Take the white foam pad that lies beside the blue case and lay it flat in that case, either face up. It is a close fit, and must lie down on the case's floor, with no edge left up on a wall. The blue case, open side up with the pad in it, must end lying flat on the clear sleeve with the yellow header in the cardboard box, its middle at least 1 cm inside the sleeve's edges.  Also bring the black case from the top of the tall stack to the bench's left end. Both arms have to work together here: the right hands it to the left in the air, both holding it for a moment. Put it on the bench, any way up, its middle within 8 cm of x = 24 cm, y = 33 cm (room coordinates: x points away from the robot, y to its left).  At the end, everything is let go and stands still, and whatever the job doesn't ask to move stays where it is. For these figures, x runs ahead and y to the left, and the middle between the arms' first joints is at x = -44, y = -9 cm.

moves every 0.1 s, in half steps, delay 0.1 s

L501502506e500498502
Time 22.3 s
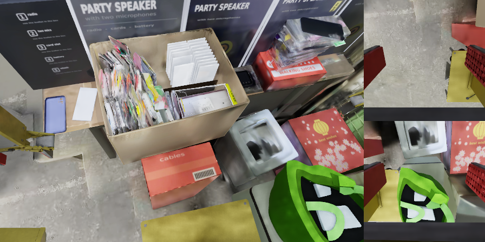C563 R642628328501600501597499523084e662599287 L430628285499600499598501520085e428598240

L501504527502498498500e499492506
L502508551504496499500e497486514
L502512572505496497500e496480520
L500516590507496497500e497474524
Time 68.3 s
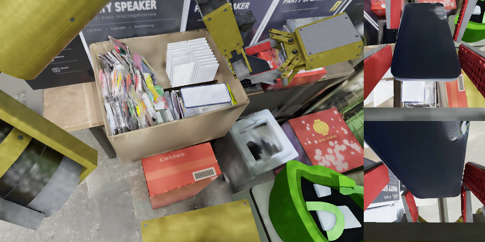C563 R548597335416553498498493400079e648599286 L544593333553584512523500403071e453552271

L500500500500500500489
L500500500500500500494
L500500500500500500494
R500498500 L500498500500500500494
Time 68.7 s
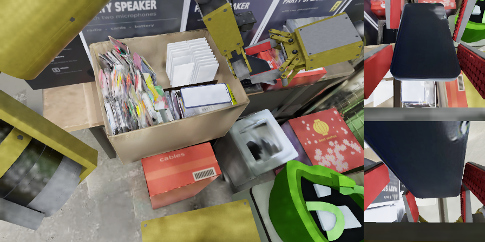C563 R548597335416553498498493400079e648599287 L544593333553584512523500403070e453552271

R500496500 L500496500500500500504
hold
hold
hold
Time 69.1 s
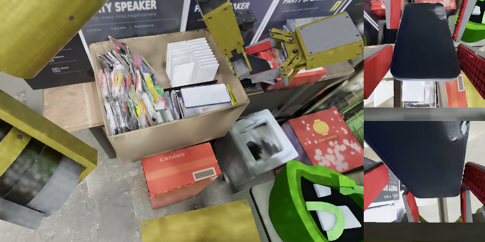C563 R548596335415553498498493400079e648599287 L544592333553584512523500403070e453552271

hold
R500500500500498500514
R502500500500498500505
hold
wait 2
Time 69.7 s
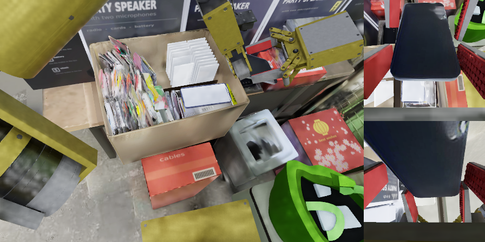C563 R548596335415553497499493400081e648598288 L544592333553584512523500403070e453552271

hold
R504492501
R508484502
R522460504
R533436509
R544418513
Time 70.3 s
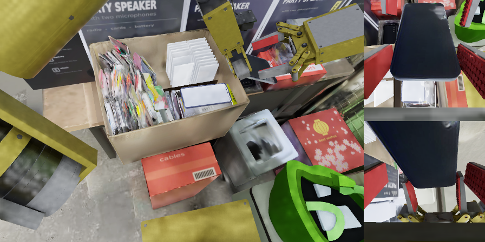C563 R552588336415553496500493400081e649594291 L544592333553584512523500403070e453552271

R554412513
R533448509
R509486506
hold
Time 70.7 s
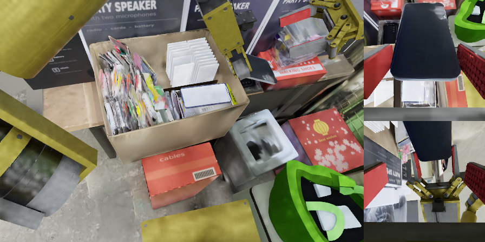C563 R559576338415553497499494400081e652588296 L544592333553584512523500403070e453552271

hold
L498498500500500498500e494508499
L493496505500498492500e489520496
L483490511499494485500e479534492
L468486516500490482500e470550486
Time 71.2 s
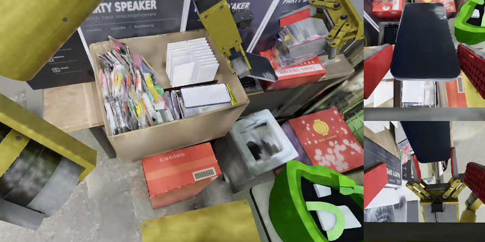C563 R559576338415553497499494400081e652588296 L543591334556582513524499403070e452554270

L452484523501488476500e465562481
L432486531500484471500e461574472
L405490538500478471500e457580463
L379494541504472472500e454586454
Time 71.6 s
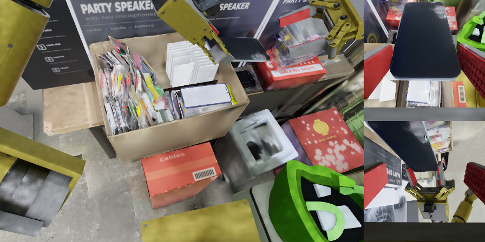C563 R559576338415553497499494400081e652588296 L528587341570568521536493407070e443570263

L351502541505466475500e453592441
L325514536505460476500e454590434
L303526525506456481500e456588424
L286536509507454487500e460580418
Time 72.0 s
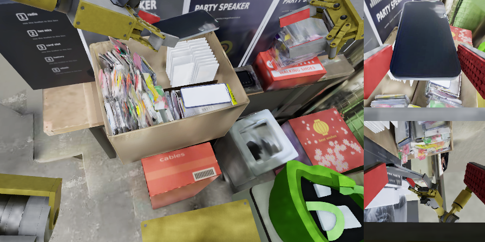C563 R559576338415553497499494400081e652588296 L498588348572556541556489418070e435586253

L276542489506454493500e464572415
L273544470506452499500e469564414
L281542453505454503500e473556413
L296540438503456507500e476544419
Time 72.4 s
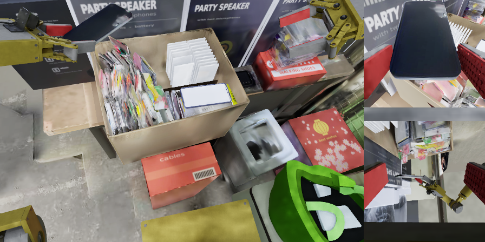C563 R559576338415553497499494400081e652588296 L451596345555550566580490441070e428600235

L316532430502460511500e479536424
L343526427502466511500e483528435
L377518434500472510500e488520447
L410512449498480508500e489512463
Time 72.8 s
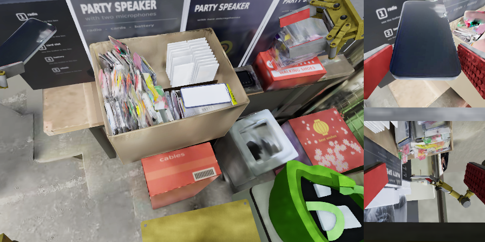C563 R559576338415553497499494400081e652588296 L415602331532552579594497465070e424607221

L449506469499490504500e494506478
L480502488e498504489
L495500497
hold
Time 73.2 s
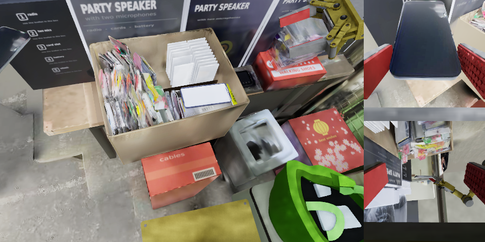C563 R559576338415553497499494400081e652588296 L406603326525553581596499471070e423609217

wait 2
L501508504e505504497
L502534519502502498500e513510495
L505568536503504496500e524516491
L511606547503502495500e533522486
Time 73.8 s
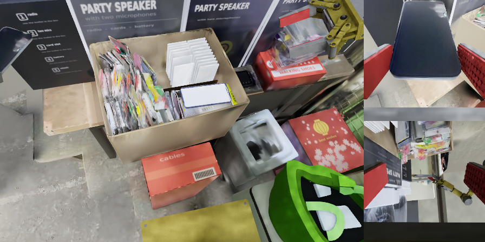C563 R559576338415553497499494400081e652588296 L405610330526551582595499470070e426611215

L516638550e540526482
L522668543e544526483
L529686530e546524483
L534696511494498499500e547522481
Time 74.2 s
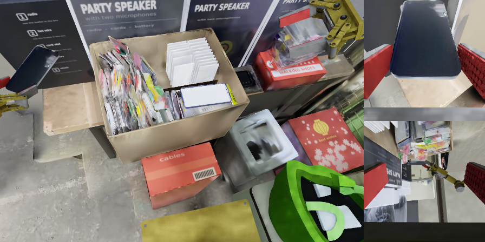C563 R559576338415553497499494400081e652588296 L408638339527550582595499469070e433615212

L540690496492496500500e543520480
L540668484491498504500e536516483
L535630479491500504500e529510488
L524576482e518506491
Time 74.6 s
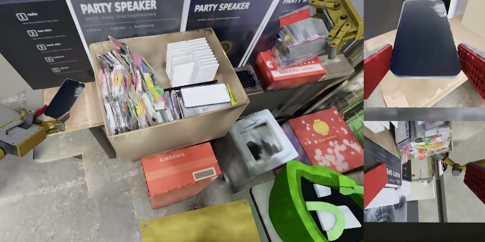C563 R559576338415553497499494400081e652588296 L416675339524554580596500471070e441619209

L510530492e507504495
L500506498
hold
hold
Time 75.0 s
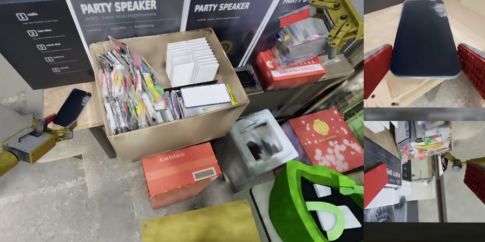C563 R559576338415553497499494400081e652588296 L418682337524556579596500471070e443619208

hold
L500502500
L500504500
hold
L500504500
L500506500
L498504500
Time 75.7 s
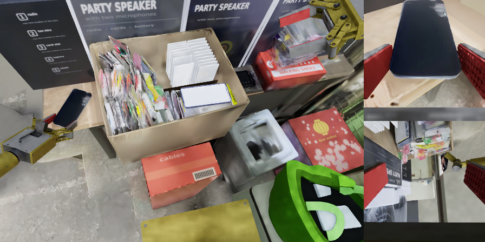C563 R559576338415553497499494400081e652588296 L418683337524556579596500471070e443619208

L500504500
L500504500
L500504500
L500504500
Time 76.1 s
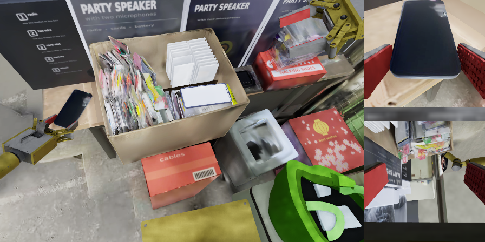C563 R559576338415553497499494400081e652588296 L418684337524556579596500471070e443619208

L498504500
L498504500
L500504500
L500504500
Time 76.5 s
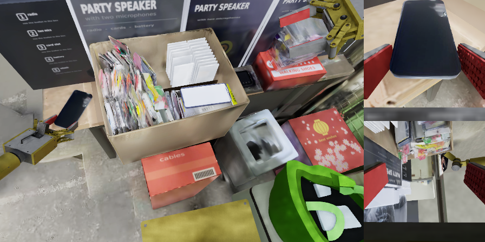C563 R559576338415553497499494400081e652588296 L418685336524556579596500471070e443619208

L500504500
L500504500
L500500500
hold
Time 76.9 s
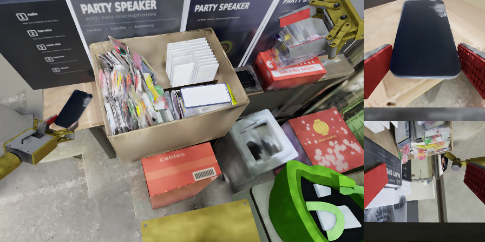C563 R559576338415553497499494400081e652588296 L418685337524556579596500471070e443619208

hold
hold
L500500500500500500514
L500498500500500500513
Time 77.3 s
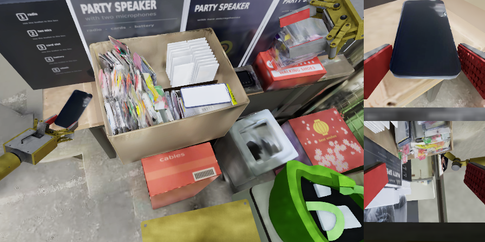C563 R559576338415553497499494400081e652588296 L418685337524556579596500471071e443619208

L500498500500500500511
hold
L499494496
L498486491
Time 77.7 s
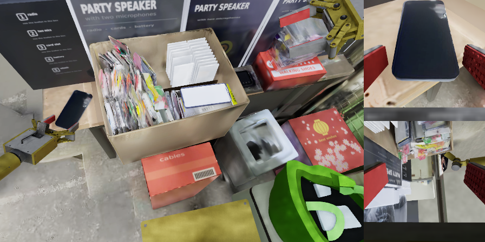C563 R559576338415553497499494400081e652588296 L418685337524556579596500471081e443619208

L492460478
L489438465
L486426456
L485418454
